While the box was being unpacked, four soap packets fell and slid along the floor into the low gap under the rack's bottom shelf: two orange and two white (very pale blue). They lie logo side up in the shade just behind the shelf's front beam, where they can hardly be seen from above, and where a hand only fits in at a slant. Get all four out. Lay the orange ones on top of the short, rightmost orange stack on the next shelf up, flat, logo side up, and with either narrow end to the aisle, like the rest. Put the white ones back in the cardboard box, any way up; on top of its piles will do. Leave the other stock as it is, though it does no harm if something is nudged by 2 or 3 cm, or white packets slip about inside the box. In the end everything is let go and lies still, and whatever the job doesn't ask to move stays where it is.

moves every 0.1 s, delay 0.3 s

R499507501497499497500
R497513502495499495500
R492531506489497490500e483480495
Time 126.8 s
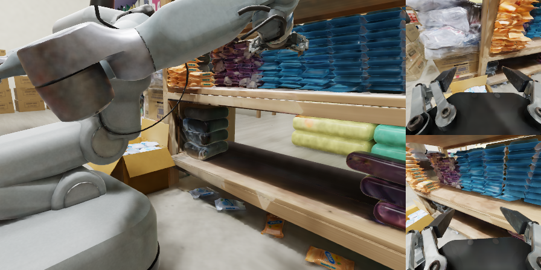C513 R555491443534528590594499465102e452507346 L393495595586531539542499409102e301504485

R489544508484496485500e479477495
R484561511478493482500
R482568514475490479500
R479571516473487480500
R478571516474486480500
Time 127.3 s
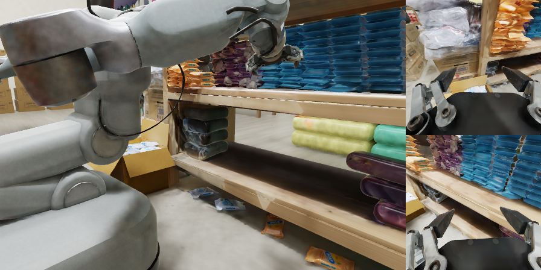C513 R554506444537539584592474471102e447501344 L393495595586531539542499409102e301504485

R478570515474485480500
R476571515474483481500
R475570515474481482500
R474571514474481482500
R474571512474479482500
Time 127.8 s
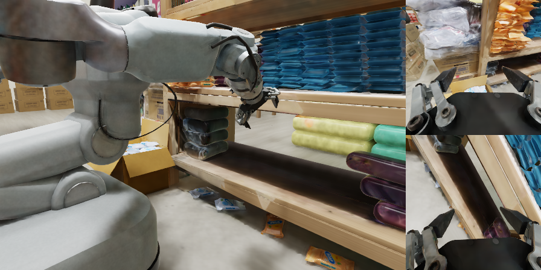C513 R547542449541561567574434514102e445494343 L393495595586531539542499409102e301504485

R472572511473477482500
R473571507473473480500
R473571505474470480500
R476566501475470478500
R479560499477469476500
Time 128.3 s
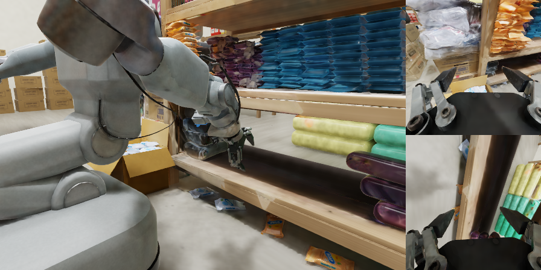C513 R538576453547573549530434569102e466488342 L393495595586531539542499409102e301504485

R480553497478470476500e534531519
R484549495479471475500e496544507
R487541497483477479500
R491535495485482483500
R495522497490489488500
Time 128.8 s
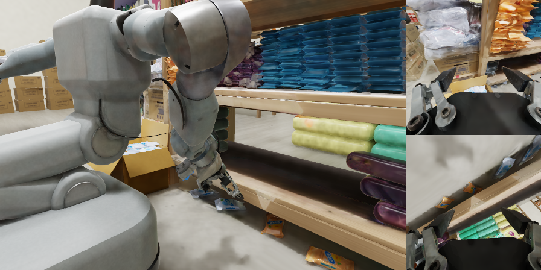C513 R529604455555569547461471587102e498493350 L393495595586531539542499409102e301504485

R497515497494494493500
R498507498497497497500
R500504498
hold
hold
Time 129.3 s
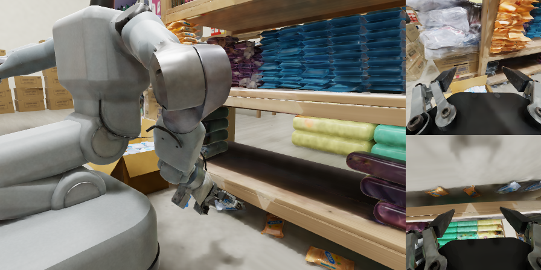C513 R526615454559564549437500577102e493506352 L393495595586531539542499409102e301504485

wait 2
R505505501500498499500
R510509502501496499500
R525520504501492498500
R537529506502488497500
R552538506502485495500
R559546505502483494500
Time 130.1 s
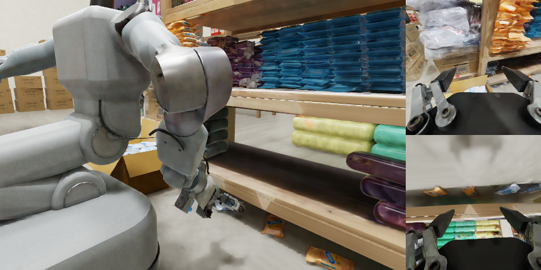C513 R528619455557564552433500574102e493508353 L393495595586531539542499409102e301504485

R563548508502482495500
R563548509502482497500
R555541517501486498500
R547536522499491498500
R532529530499496499500
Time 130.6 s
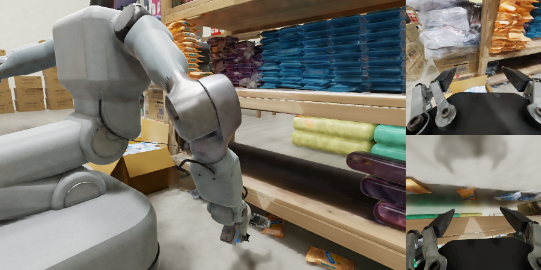C513 R551638463540557572413499549102e498521362 L393495595586531539542499409102e301504485

R526524533
R515516526
R510510518
R506506505
R502503502
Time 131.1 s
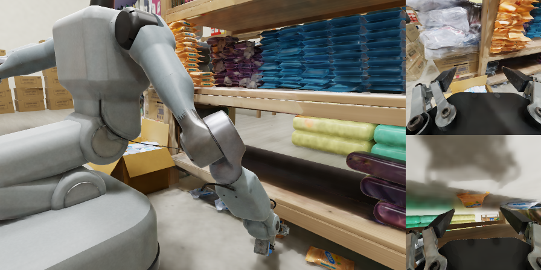C513 R568653478532556577408501538102e502539382 L393495595586531539542499409102e301504485

hold
hold
hold
hold
R501502503
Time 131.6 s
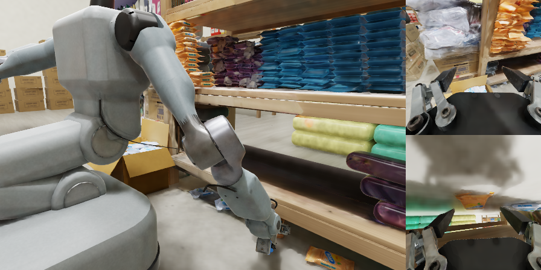C513 R570655480533556576408501539102e502542387 L393495595586531539542499409102e301504485

R504505506
R507509511
R509511512
R509510510
R508509507
R505505502500500500460
R502502500500499500460
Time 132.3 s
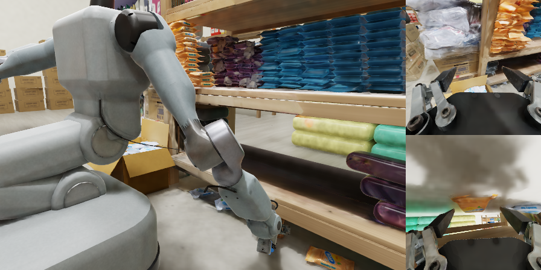C513 R572659485532556577408501538102e503545393 L393495595586531539542499409102e301504485

R502501498500500500460
R501500500500500500477
R500500500500500500483
R500500500500500500483
R500500500500500500483
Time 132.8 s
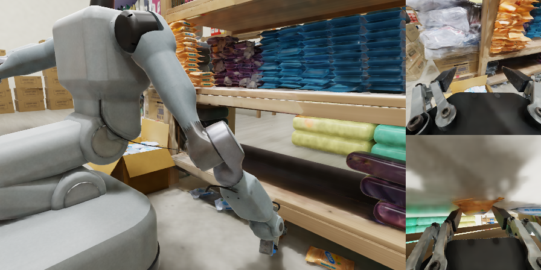C513 R573661486532556577407501538068e504546397 L393495595586531539542499409102e301504485

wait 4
R498496495
R496492490
R491487483498502501490
R487484481497504502490
R476481483496506504490
R470481485494509505490
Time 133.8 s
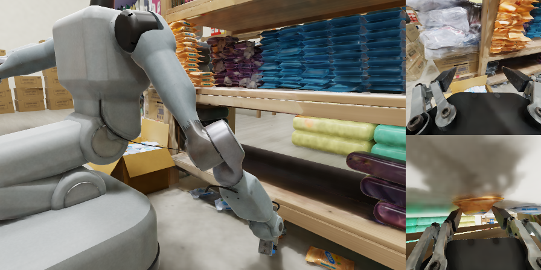C513 R572659483532557576408501538068e503544393 L393495595586531539542499409102e301504485

R459477483492512508490
R452473481490515510490
R447471481489516512490
R446469483490516513490
R451463485491515513490
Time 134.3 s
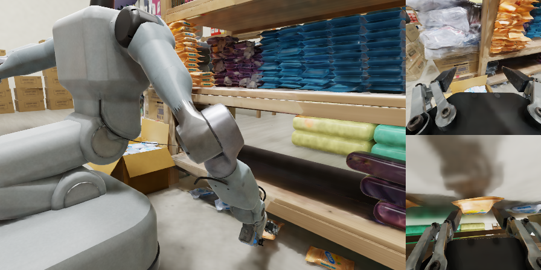C513 R560652470539570559417499556068e500532373 L393495595586531539542499409102e301504485

R455458486492514513490
R463448493493511512490
R467442496494508512490
R479431505495504509490
R485426508496500508490
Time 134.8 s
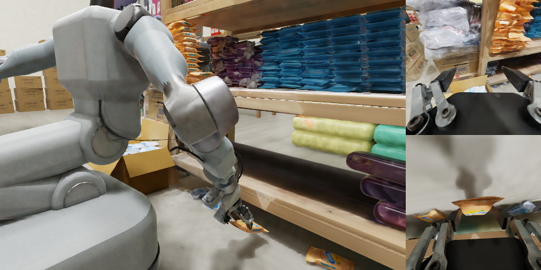C513 R536637458533589532438495578068e498519361 L393495595586531539542499409102e301504485

R492423515498497506490
R497425516498495504490
R496426519498495503490
R494427520498496501490e534457514
R490427522499497500490e534454518
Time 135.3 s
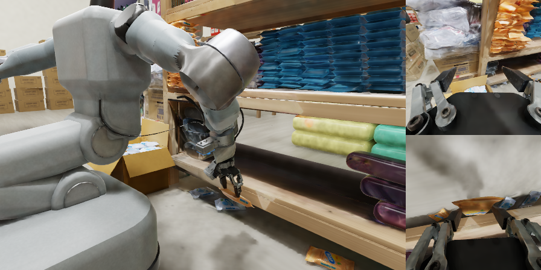C513 R525604458517596521443492582068e506502358 L393495595586531539542499409102e301504485

R488428522500497499490
R485430523501497498490
R484431524501498498490e527429530
R483432524500498497490e521419535
R483433525501499496490
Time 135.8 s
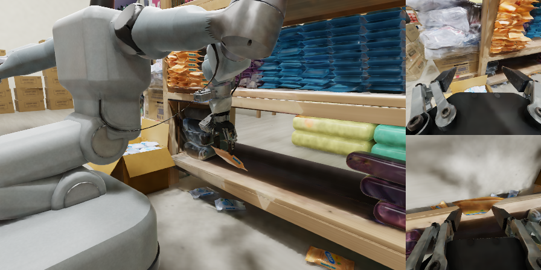C513 R518569467511598518441492580068e521481366 L393495595586531539542499409102e301504485

R480434526502499496490
R479435526502499495490
R481435528503497494490e481434526
R482435530504496493490
R484434534507494492490
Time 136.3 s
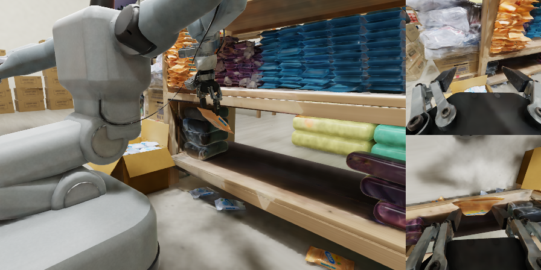C513 R506537478512598518440492580068e527446381 L393495595586531539542499409102e301504485

R484435537508493491490
R489443538511489489490
R493451538513485487490
R498463541516483485490e493495498
R502471545518482483490e500501499
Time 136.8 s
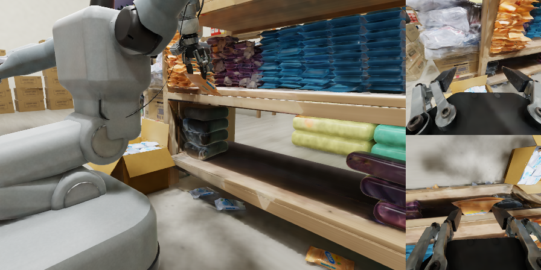C513 R496506493520594529432493573068e517421390 L393495595586531539542499409102e301504485

R500481552516489484490
R498485561515496486490
R497491567511506488490
R496494569509514490490
R496496563507515492490
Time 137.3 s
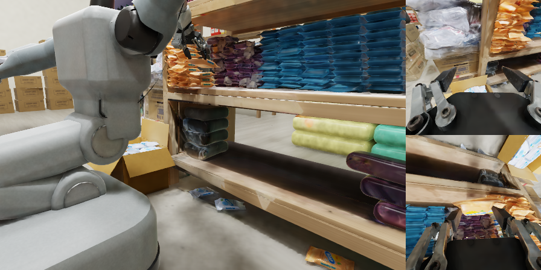C513 R496490518534573560415496553068e512415397 L393495595586531539542499409102e301504485

R496496555505513493490e468485584
R498496538503509496490e484498558
R496497526502505498490
R499497512502503499490
R498499505e501502507
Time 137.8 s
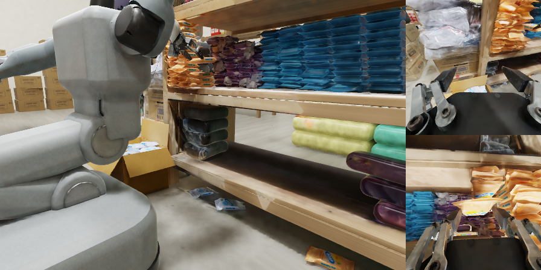C513 R495487547557558559428501569068e495397436 L393495595586531539542499409102e301504485

Re505502502
hold
hold
hold
R500504503
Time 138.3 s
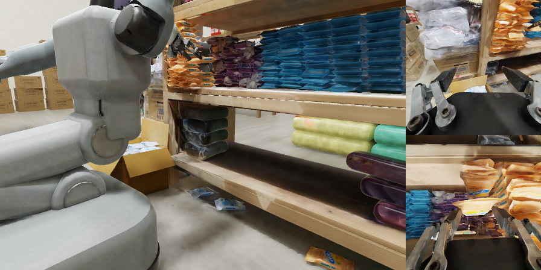C513 R495487551560556558430501572068e493398445 L393495595586531539542499409102e301504485

R500509504
R499517506
R498522507e510511525
R499521506e513513523
R498518504
R498512503
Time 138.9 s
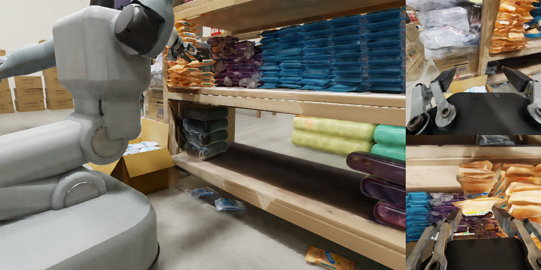C513 R494491553560555558430500572068e493399448 L393495595586531539542499409102e301504485

R500510502
R500506501499500500514e508507507
R500503500499500500514e508506504
R499502500500500501512
hold
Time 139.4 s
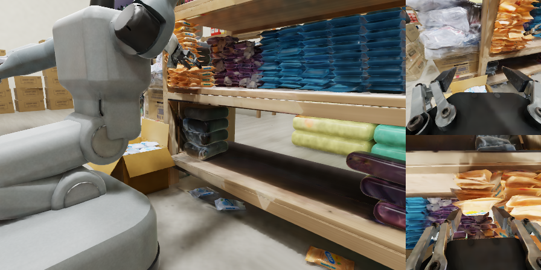C513 R494497555560556558430500572068e496402455 L393495595586531539542499409102e301504485

hold
hold
hold
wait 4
R496496495
R493491491
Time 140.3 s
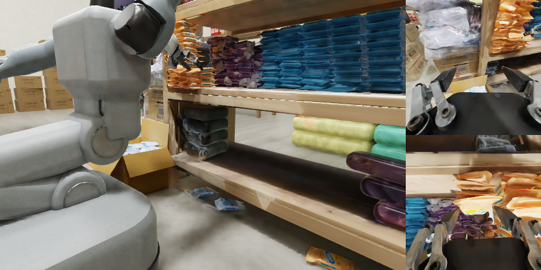C513 R494498555559556558430500572080e498403456 L393495595586531539542499409102e301504485

R487483482
R483478475
R490487467499499504500
R501498462497499509500
R518517453495499514500
R528528450493499518500e551530430
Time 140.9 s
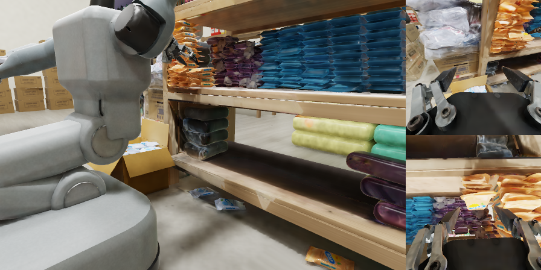C513 R489492547559557557430499572080e499402448 L393495595586531539542499409102e301504485

R536543447491501517500e546538433
R538545451493502513500
R536552453493502510521
R535555454493503508521
R533557455494503505515
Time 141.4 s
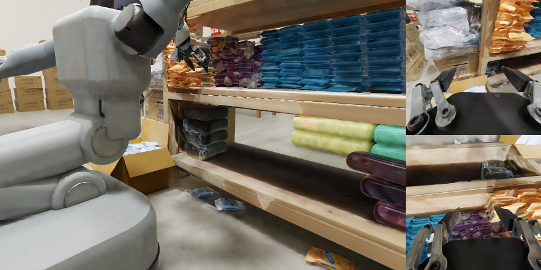C513 R501503525541575551431489572080e520414419 L393495595586531539542499409102e301504485

R532557457495503504500
R530559457496503503500
R531559458496503503500e505562453
R528561458496503502500e498566452
R529561459497504501500
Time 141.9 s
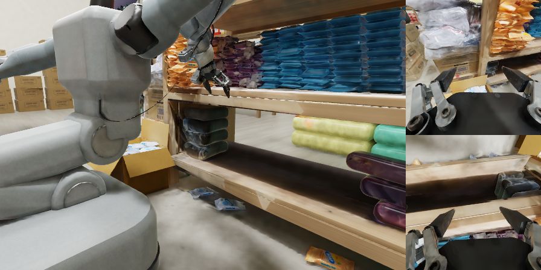C513 R520528504537582544435489575101e531439395 L393495595586531539542499409102e301504485

R528562458498505501500
R529561459499506501500
R528562459499507500500
R529562459500508499500e460544469
R528563458500510497500
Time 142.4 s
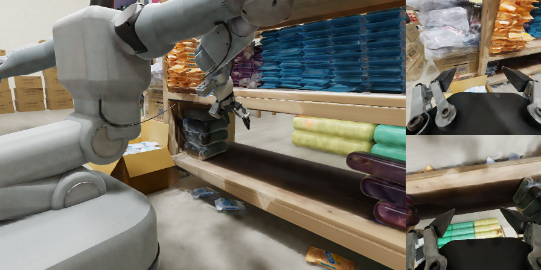C513 R537556485540583540438492578101e526471371 L393495595586531539542499409102e301504485

R529562456500511496500
R526563456500511495500e489512494
R528563455501513494500
R527563456501515492500
R528563456501516491500
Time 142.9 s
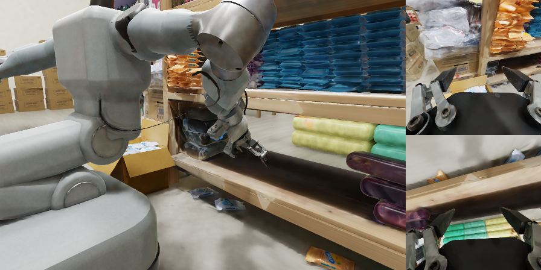C513 R552584467551578536450493586101e510491358 L393495595586531539542499409102e301504485

R525564457501516491500
R527562456500517489500
R527563456499518489500
R528563457498518489500
R529558461498516490500
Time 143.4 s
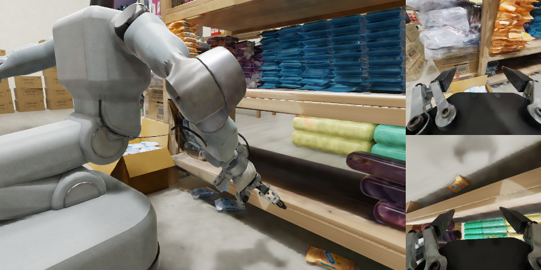C513 R566614447571566523473496596101e497513358 L393495595586531539542499409102e301504485

R527553464498514491500
R527541475498511494500
R526533485498508497500
R535523501499504498500
R541521510499503499500e509524540
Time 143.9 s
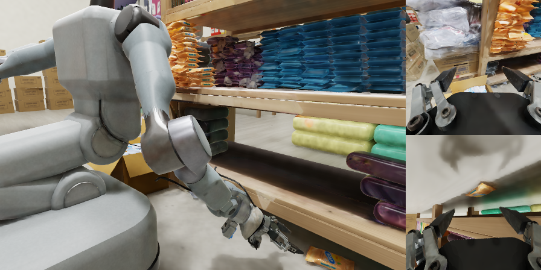C513 R579641430585552501499499600101e484539371 L393495595586531539542499409102e301504485

R543517516e512521542
R542514518
R532509512
R521506508
R508505501
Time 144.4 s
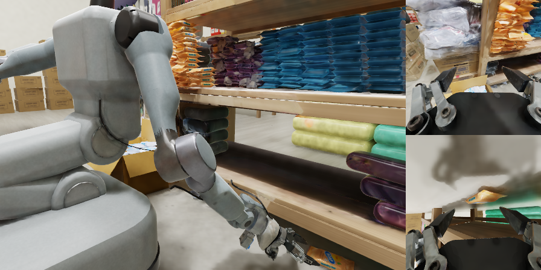C513 R596652435586550496505500600101e487550389 L393495595586531539542499409102e301504485

R503502500
hold
hold
hold
R505504500
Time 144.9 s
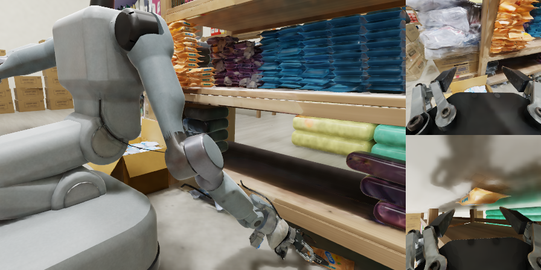C513 R603654438586550495505500600101e491553398 L393495595586531539542499409102e301504485

R510507499
R516510498
R519512497
R511509495500502500500
R502506492499505500500
R490504490500510500500
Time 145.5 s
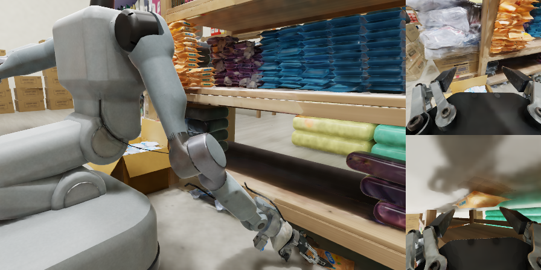C513 R608657438586550496505500600101e493554402 L393495595586531539542499409102e301504485

R482502490500514500500
R481501491500512501500
R484501494500509501500
R493500495500505500460
R497501499500502500460
